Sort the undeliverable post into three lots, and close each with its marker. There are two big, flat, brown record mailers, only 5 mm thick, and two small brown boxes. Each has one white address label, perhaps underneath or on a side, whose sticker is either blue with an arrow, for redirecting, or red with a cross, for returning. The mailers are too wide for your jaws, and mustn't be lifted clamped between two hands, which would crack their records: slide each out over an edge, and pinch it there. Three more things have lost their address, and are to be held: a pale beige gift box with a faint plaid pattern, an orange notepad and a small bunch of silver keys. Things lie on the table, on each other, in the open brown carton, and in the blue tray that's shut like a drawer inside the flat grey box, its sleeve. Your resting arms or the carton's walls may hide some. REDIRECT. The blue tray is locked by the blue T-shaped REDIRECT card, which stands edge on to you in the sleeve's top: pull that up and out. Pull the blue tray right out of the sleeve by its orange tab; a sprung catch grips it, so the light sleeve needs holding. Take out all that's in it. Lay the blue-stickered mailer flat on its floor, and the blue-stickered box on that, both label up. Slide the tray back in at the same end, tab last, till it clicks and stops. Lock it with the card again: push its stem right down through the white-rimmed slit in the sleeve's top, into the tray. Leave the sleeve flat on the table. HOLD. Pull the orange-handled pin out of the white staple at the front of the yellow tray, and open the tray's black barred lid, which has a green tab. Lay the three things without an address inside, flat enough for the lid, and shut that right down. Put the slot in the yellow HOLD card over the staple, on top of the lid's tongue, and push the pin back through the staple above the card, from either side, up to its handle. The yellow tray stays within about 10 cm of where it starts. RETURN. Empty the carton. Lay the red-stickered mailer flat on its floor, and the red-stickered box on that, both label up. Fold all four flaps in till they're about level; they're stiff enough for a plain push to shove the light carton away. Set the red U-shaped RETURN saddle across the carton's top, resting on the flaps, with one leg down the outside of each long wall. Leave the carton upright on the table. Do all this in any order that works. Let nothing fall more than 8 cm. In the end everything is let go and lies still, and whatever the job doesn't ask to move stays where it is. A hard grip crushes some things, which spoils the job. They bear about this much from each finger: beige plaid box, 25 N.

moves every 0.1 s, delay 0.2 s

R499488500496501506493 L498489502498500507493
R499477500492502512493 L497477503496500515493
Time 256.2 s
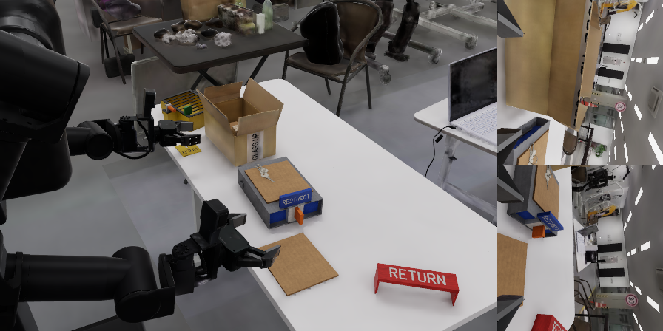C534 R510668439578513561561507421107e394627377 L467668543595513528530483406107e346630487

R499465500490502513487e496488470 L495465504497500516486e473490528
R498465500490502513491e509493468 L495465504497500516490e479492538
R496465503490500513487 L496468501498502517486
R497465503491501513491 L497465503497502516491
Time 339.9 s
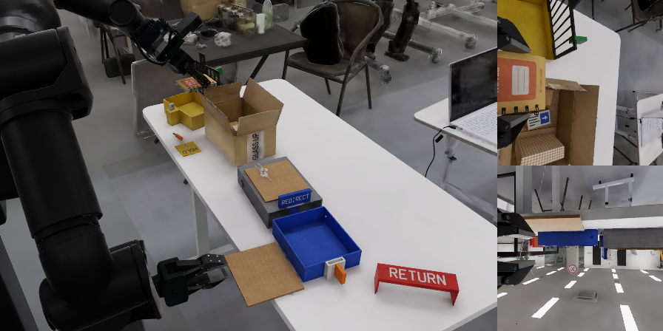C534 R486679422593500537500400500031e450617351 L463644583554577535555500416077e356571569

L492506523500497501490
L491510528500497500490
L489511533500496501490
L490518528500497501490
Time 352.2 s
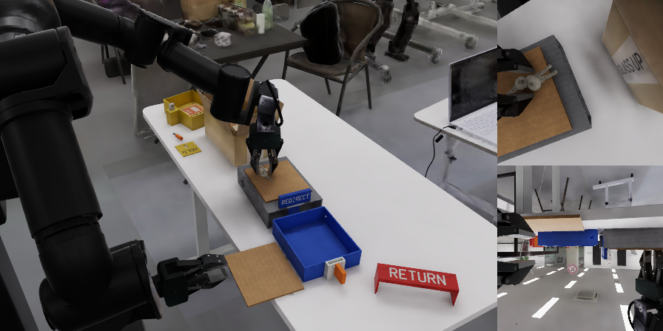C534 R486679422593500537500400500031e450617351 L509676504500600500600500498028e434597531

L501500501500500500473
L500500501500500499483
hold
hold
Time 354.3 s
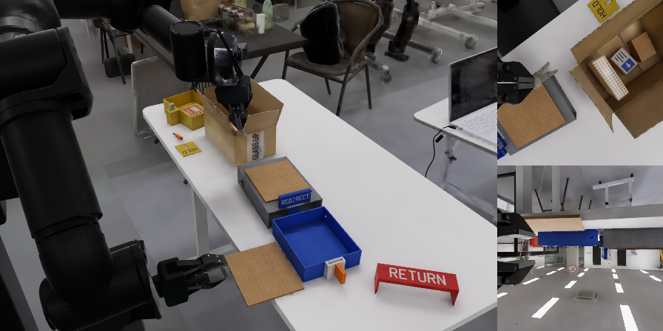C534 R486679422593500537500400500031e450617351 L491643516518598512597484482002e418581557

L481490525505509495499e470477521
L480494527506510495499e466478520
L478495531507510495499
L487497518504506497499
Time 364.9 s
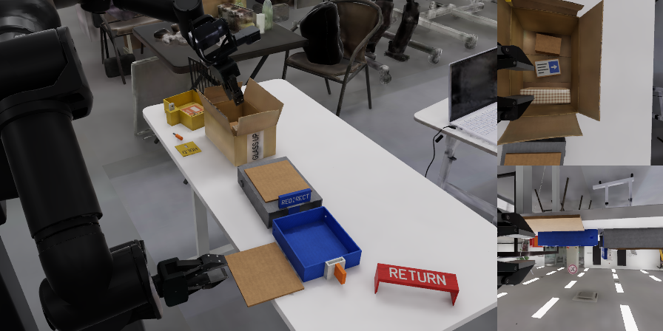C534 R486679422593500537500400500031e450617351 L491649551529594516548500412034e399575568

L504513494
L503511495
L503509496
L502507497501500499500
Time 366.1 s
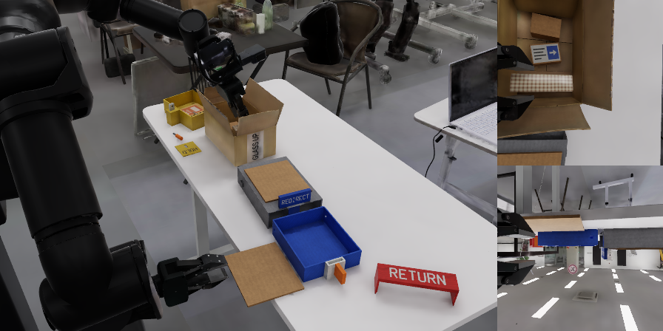C534 R486679422593500537500400500031e450617351 L494658547530594516548500412034e404580565

hold
L503511502
L505519503
L502517502
L503513502
L504512503
L503512502
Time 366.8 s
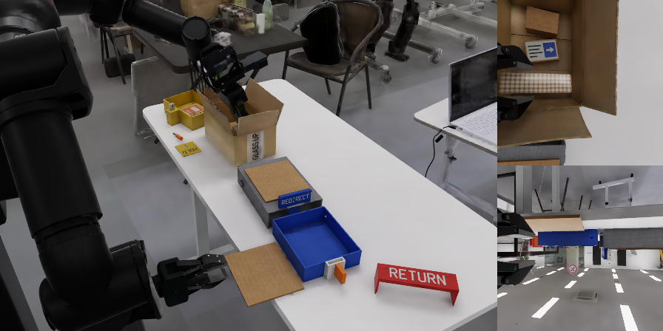C534 R486679422593500537500400500031e450617351 L495664548530594516547500412034e406582564

L502510502
L502508501
L502507501
L502507501
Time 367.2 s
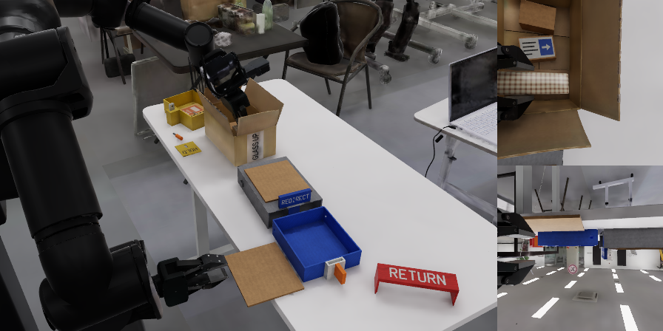C534 R486679422593500537500400500031e450617351 L497668549530594516548500412034e408584562

L502507501
L501506501
L500503501500501500495
L500501501500501500495
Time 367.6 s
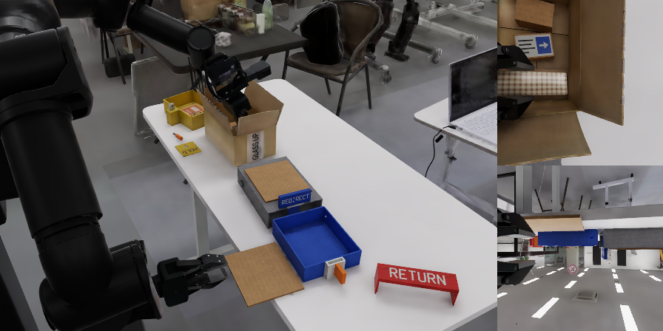C534 R486679422593500537500400500031e450617351 L497671549530594516547500412034e409585562

L500500501500500500492
L500500501500500500492
L500500500500500500492
L500499500500500500492
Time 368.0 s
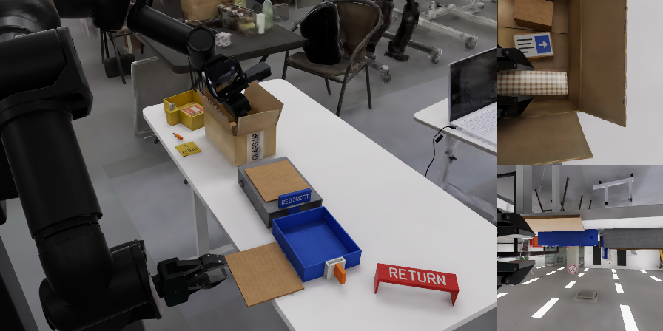C534 R486679422593500537500400500031e450617351 L497671549530594516547500412028e409585561

L500499500500500500492
L500500500500500500492
L500500500500500500492
L500500500500500500492
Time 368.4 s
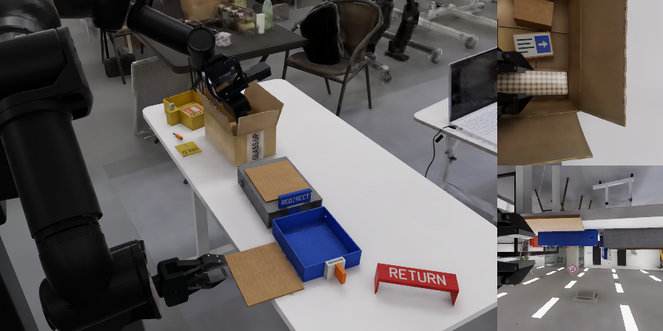C534 R486679422593500537500400500031e450617351 L497671549530594516547500412023e409585561

L500500500500500500495
L500500500500500500506
hold
hold
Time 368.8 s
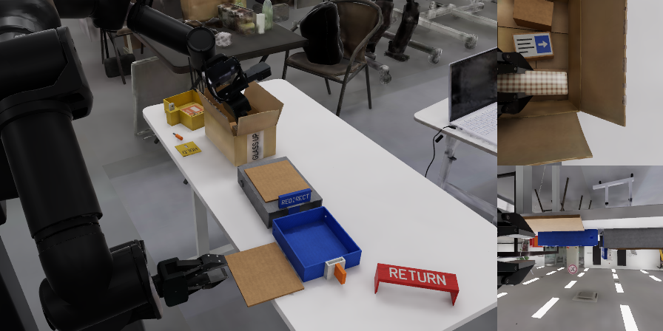C534 R486679422593500537500400500031e450617351 L497671549530594516547500412022e409584562

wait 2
L500486501
L500472501
L502453504
L502443505
L501438506501499499500
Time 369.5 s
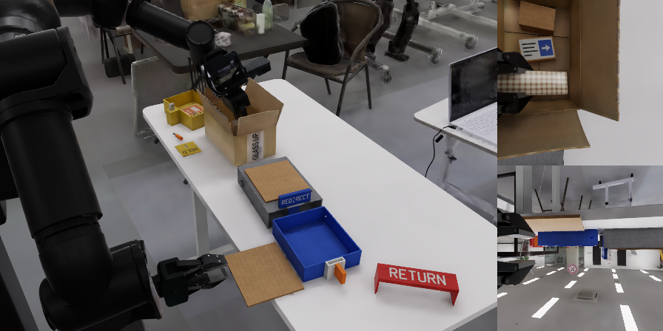C534 R486679422593500537500400500031e450617351 L496663549529595516547501412022e407581563

L498438505
L494438505503499500500e490485507
L491439507504499501500e491485506
L483451509504499500500
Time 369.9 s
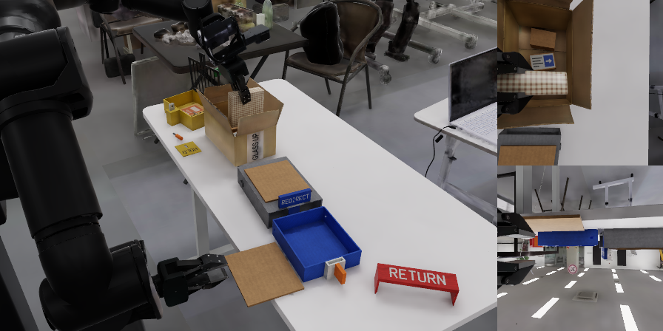C534 R486679422593500537500400500031e450617351 L494639551527594519548504412022e403573567

L474461516505498499500
L469478518505498499500
L469489518505498499500
L468495518506498499500
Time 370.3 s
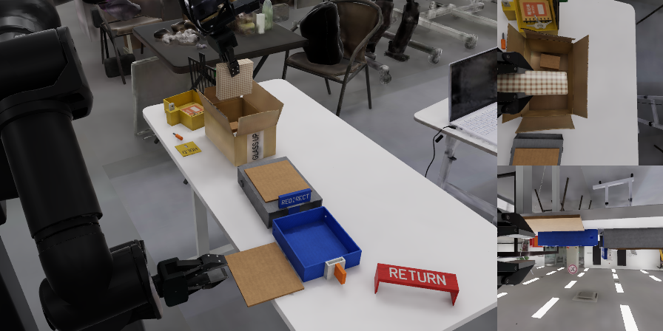C534 R486679422593500537500400500031e450617351 L484624556526593525550509414022e395568570

L479497512504498499500
L478498512503498500500e478492503
L473497516504499500500e472491503
L468495522506498499500
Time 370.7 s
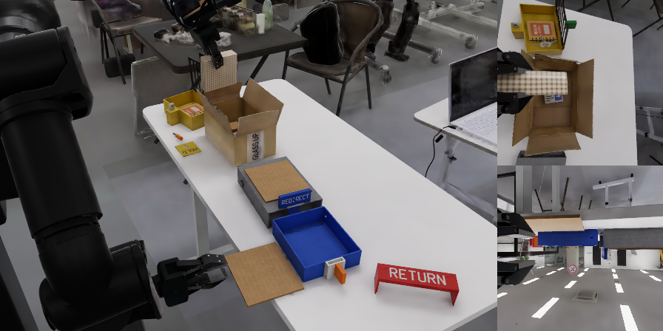C534 R486679422593500537500400500031e450617351 L474623561526591531552514416022e383567572

L480497513503498499500
L481499515503498501500
L477500522505498502500
L473500528506497503500
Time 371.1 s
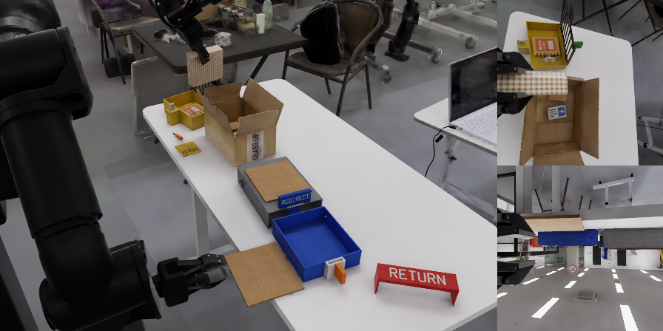C534 R486679422593500537500400500031e450617351 L464622568525589537553519418022e374565572

L483500517504498502500
L486501519504497502500
L483502525505497503500
L478503532506496504500
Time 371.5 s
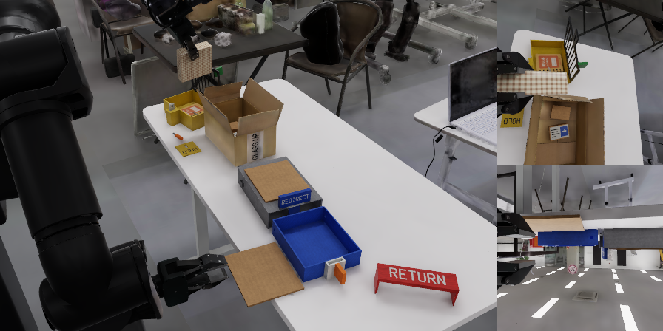C534 R486679422593500537500400500031e450617351 L457622577521587544555527421022e368564572

L485502522504497503500
L488507522504497503500
L487512527505497504500
L484515528505496505500
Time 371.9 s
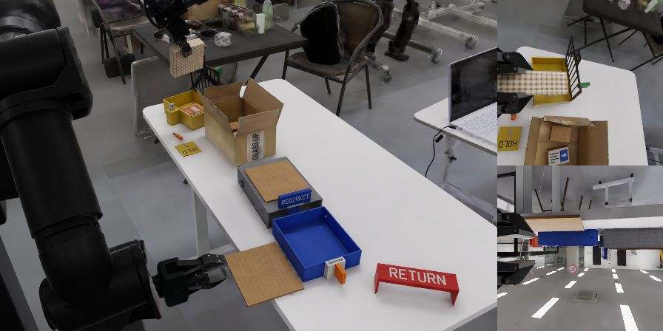C534 R486679422593500537500400500031e450617351 L450623587515585551557535425022e365564572

L490521524504497506500
L495528522503498506500
L497532520503498506500
L498532519503498506500
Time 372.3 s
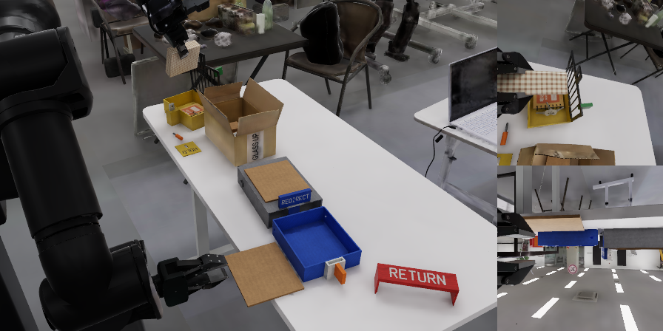C534 R486679422593500537500400500031e450617351 L446631598507582557557544430022e366566572

L500533518502498506500
L501532517502498506500
L500523512502498504500
L500519509501498503500
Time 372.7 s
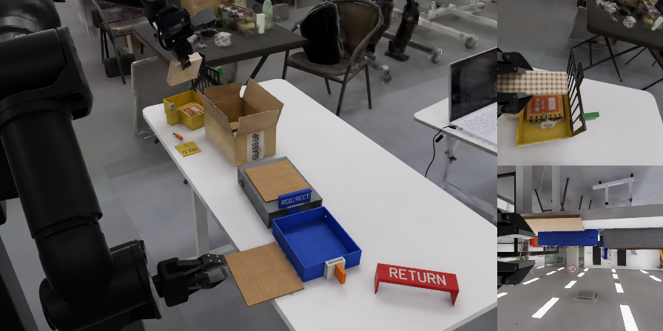C534 R486679422593500537500400500031e450617351 L446644606499580560555551434022e373569572

L500518509501499503500
L500517509501499503500
L500514507
L501511506501499502500
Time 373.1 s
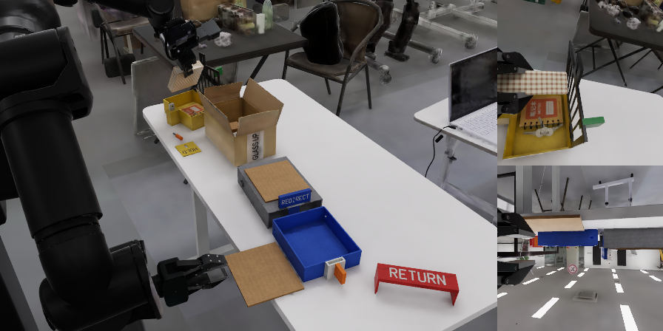C534 R486679422593500537500400500031e450617351 L446651610494579562554554436022e378571572

L500509504
L500507503
L500507504501500501500
L500507504
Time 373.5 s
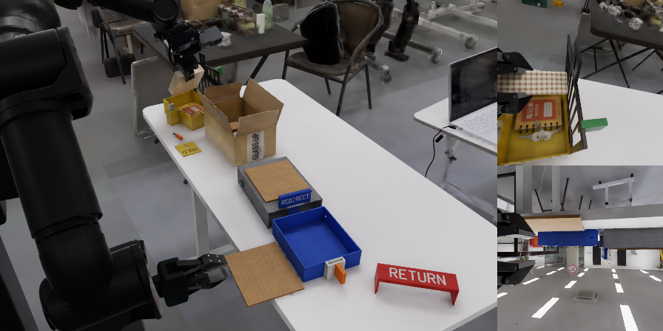C534 R486679422593500537500400500031e450617351 L446654612493578562554556437022e381573572

L501508503501500501500
L500505502
L500503500
hold
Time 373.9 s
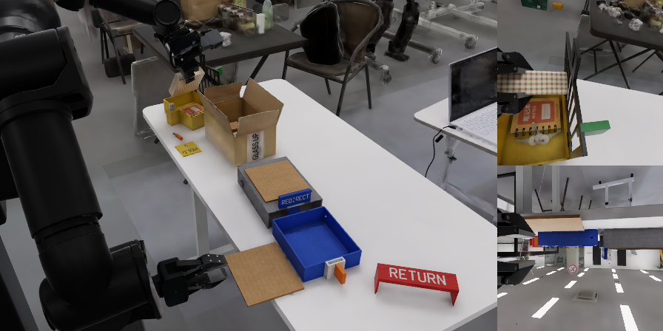C534 R486679422593500537500400500031e450617351 L446656613491577563553558438022e382574571

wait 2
L498505501499499500500
L496508501
L496511502
L497513502
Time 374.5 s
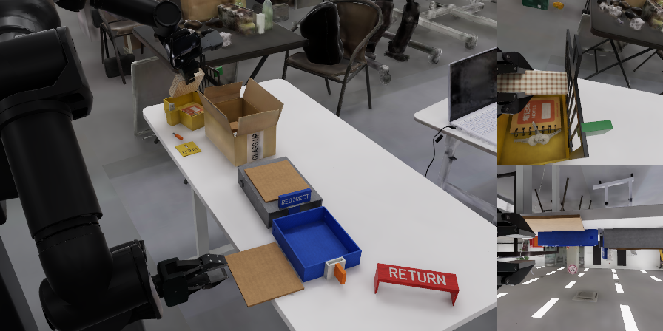C534 R486679422593500537500400500031e450617351 L446658613491577563553557437022e382574571

L496515503
L496515503
L497513502
L498511501
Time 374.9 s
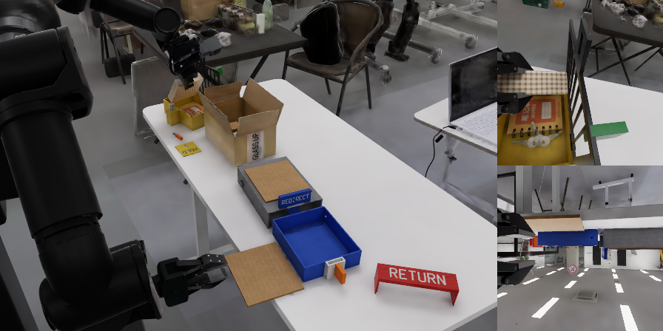C534 R486679422593500537500400500031e450617351 L444663615491577563553557437022e383576571

L498509501
L498507502
L499507502
L499507501
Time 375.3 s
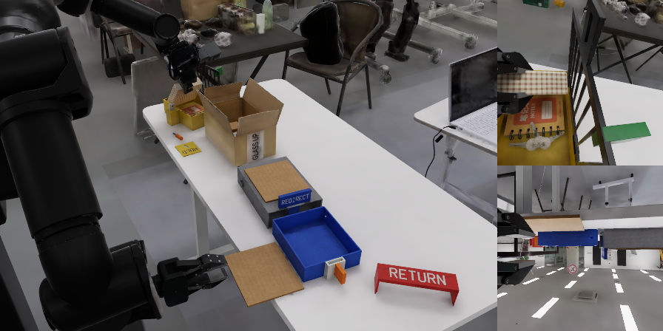C534 R486679422593500537500400500031e450617351 L444667615491577563553557437022e383577571

L499507501
L499504500
hold
hold
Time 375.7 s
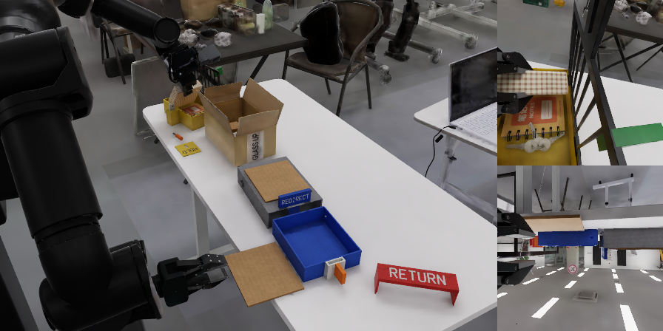C534 R486679422593500537500400500031e450617351 L443669616491577563553557437022e384578570

hold
L498499503500500500514
L496498506500500500511
L494496508500500500533
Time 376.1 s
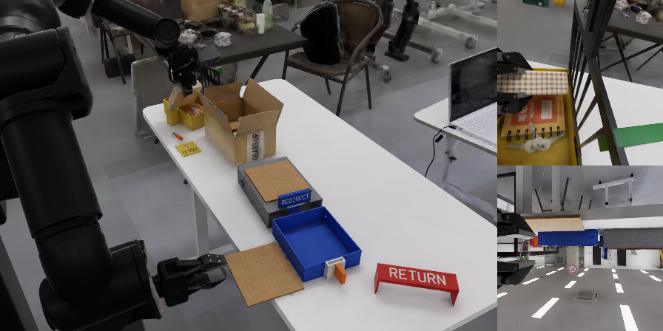C534 R486679422593500537500400500031e450617351 L443669616491577563553557437025e384578571

L494495510501500500527
L502500500501499500519
L510506490500499500505
L514511484
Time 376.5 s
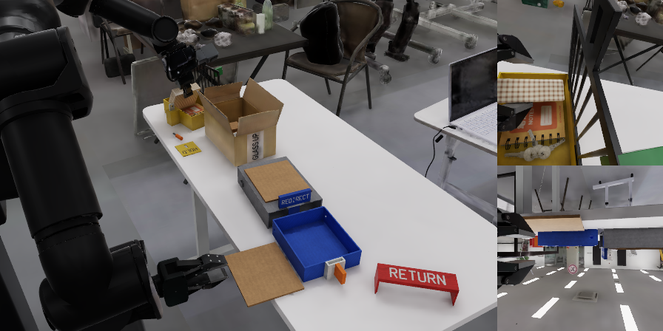C534 R486679422593500537500400500031e450617351 L442668618490577563554558438057e384578570

L513512484
L507508490
L505508492
L505509493
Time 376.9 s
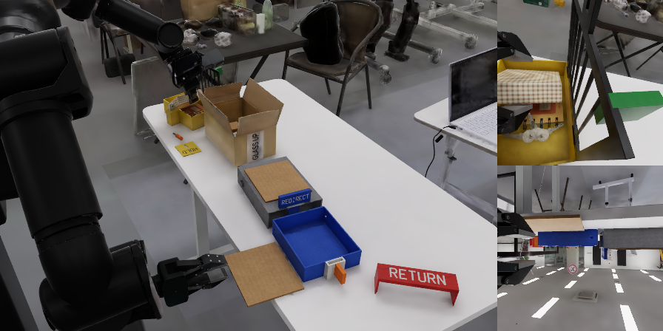C534 R486679422593500537500400500031e450617351 L447672612491577563553557438057e387580569

L507510491
L504506495
L503505496
L502505496
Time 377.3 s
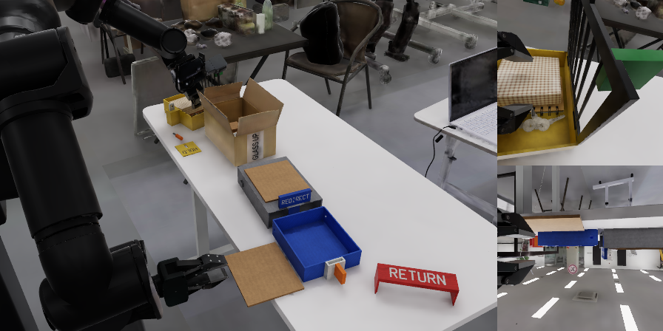C534 R486679422593500537500400500031e450617351 L449675610491577563553557438057e390582569

L503506494
L503506495
L502504497
L502500497
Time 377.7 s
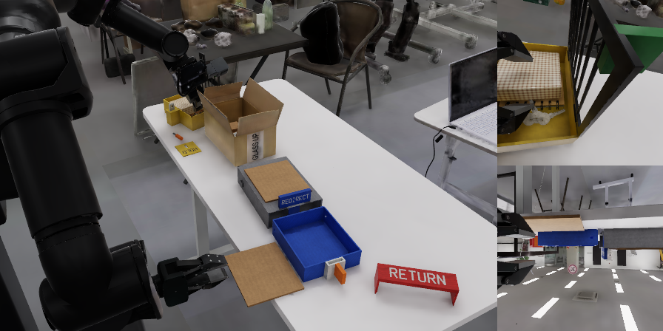C534 R486679422593500537500400500031e450617351 L450677608491577563554557438057e391583568

L502497497
L503498497
L502499498
L502499499
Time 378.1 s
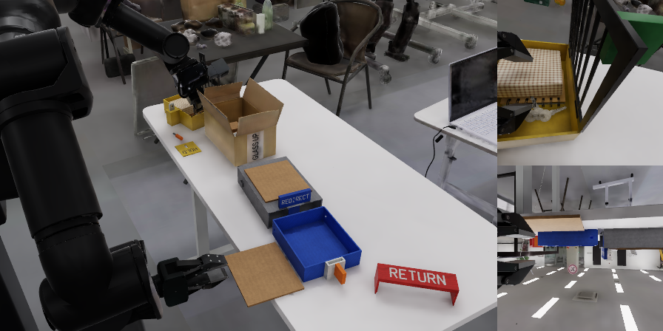C534 R486679422593500537500400500031e450617351 L450677608490577563553557438057e392583568

L502498500
L502498500
L502499500
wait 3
L501487494
L502474489
L504464490
L504461493499500499500
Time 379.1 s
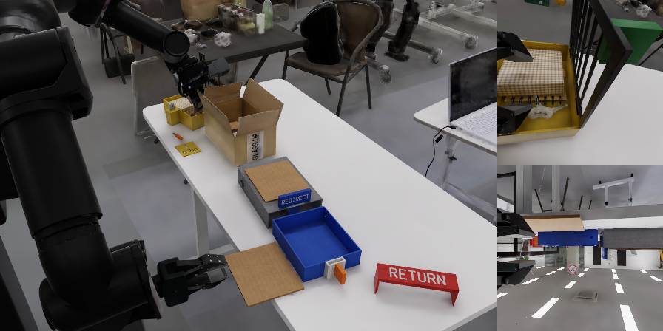C534 R486679422593500537500400500031e450617351 L451672605490577563553558438057e391581569

L506453498497500497500
L507447503496500496500
L509447506496500496495
L511452506496500496495
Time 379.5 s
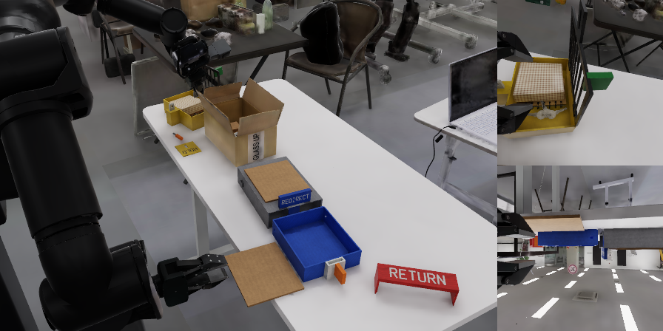C534 R486679422593500537500400500031e450617351 L453655603492580559554554435057e387575571

L515466508492499494490
L518478510488498491490
L520489511486498490490
L523495510485499490490
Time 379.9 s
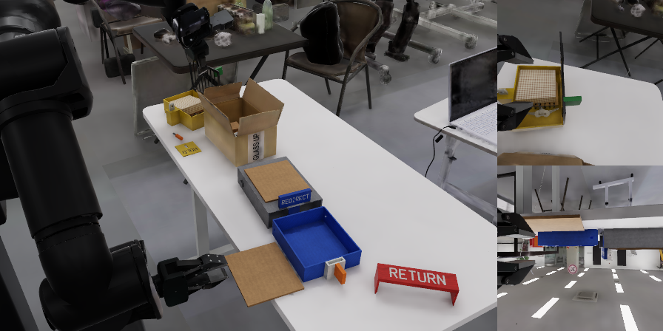C534 R486679422593500537500400500031e450617351 L458641605498587549558541430048e386569572

L523498511485499491490
L522498511485498491490
L522501511486498491490
L521503511486498491493
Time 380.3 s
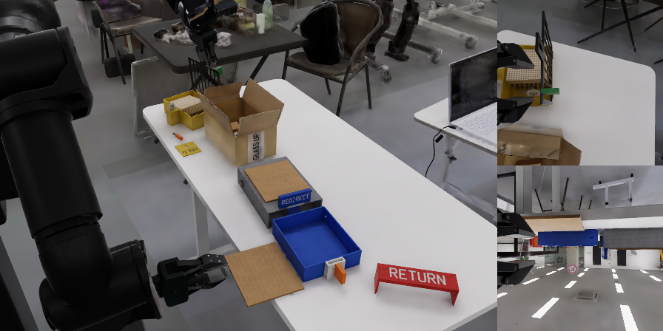C534 R486679422593500537500400500031e450617351 L466640607509595530562518424037e391567571

L512502507492498495500
L505507506
L503513503
L502516503
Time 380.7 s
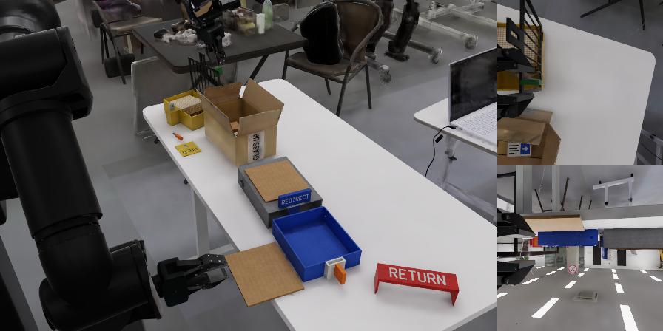C534 R486679422593500537500400500031e450617351 L474641611519597516565499424029e400567569

L500513502
L500511502
L499510502
L499510501
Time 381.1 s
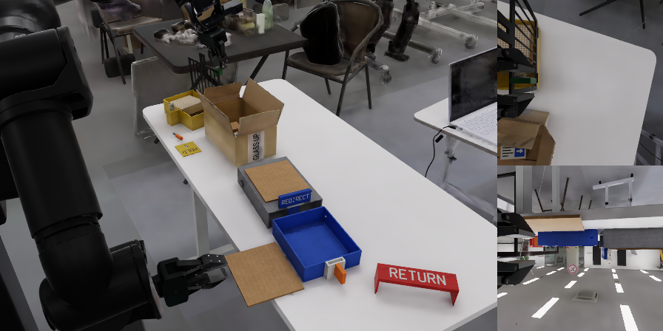C534 R486679422593500537500400500031e450617351 L475645612519597515565499424029e403568568

L499510501
L500510502
L499509502
L499506501500500501495
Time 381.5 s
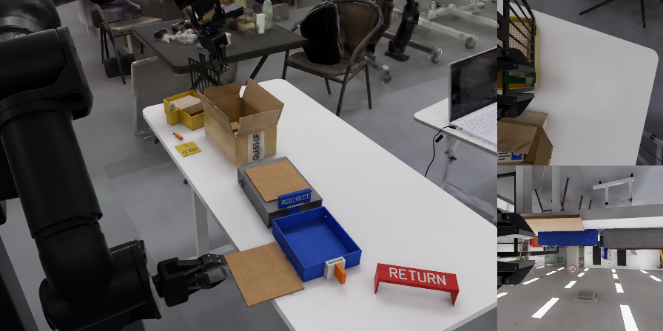C534 R486679422593500537500400500031e450617351 L476648612519597515565499424029e404569567

L498504500500500501495
L498502500500500501490
L498502500500500501490
L498502500500500500490
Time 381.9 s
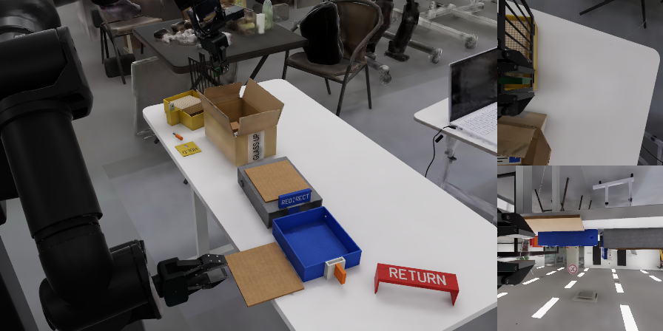C534 R486679422593500537500400500031e450617351 L476649612518597516565500424024e405569567

L499502500500501500491
L498502501500500500492
L499501501500500501493
L500500500500500500495
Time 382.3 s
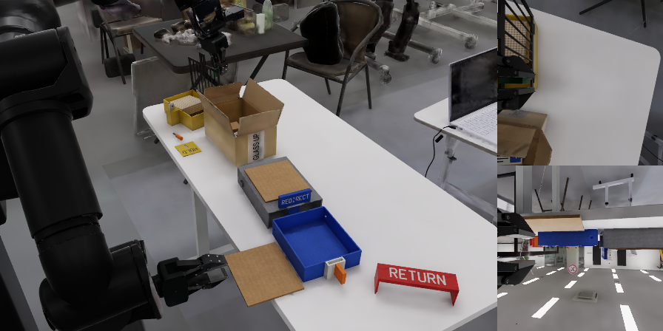C534 R486679422593500537500400500031e450617351 L475650612518597515565500424011e405570567

L500500499500500500495e499504500
L500500499500500500495
L501500499500500500495
L500500500500500500505
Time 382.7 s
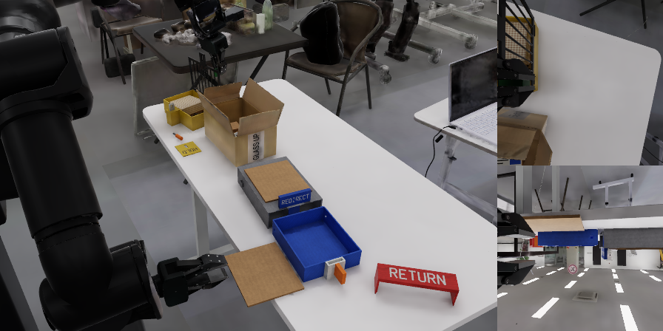C534 R486679422593500537500400500031e450617351 L475650612518597516565500424008e405570566

hold
hold
hold
L495499496505500494500
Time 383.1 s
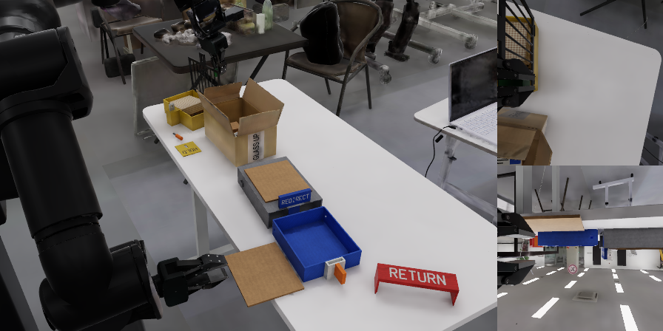C534 R486679422593500537500400500031e450617351 L475650612518597516565500424008e403571567

L494499495505500494500
L486499491507500491500
L486499489511500487500
L481501486512501485500
